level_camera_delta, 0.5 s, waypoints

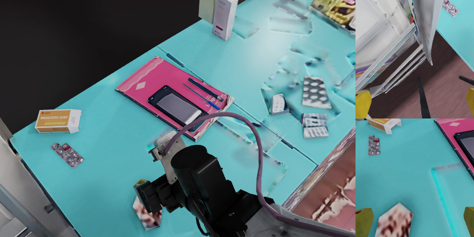R -27 578 314, -49 56 67, 81 0 59, 90. L -397 391 179, -2 90 43, 100 -1 6, 94. Camera 698, 0 79 61, 100 0 0

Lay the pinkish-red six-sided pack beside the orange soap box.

R498501451504511503501 L500500500
